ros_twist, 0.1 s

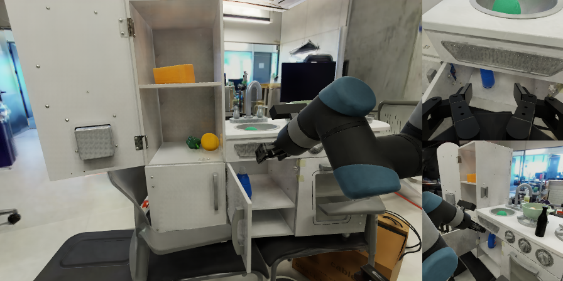R 684 70 204, 78 -2 -63, -3 -100 0, 59. Camera 203 403 406, 92 -30 -25, -32 -95 -4

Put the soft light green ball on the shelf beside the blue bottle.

twist: {linear: {x: 0.048, y: -0.020, z: 0.156}, angular: {x: -0.05, y: 0.55, z: 0.47}}
gripper: {position: 0.065}
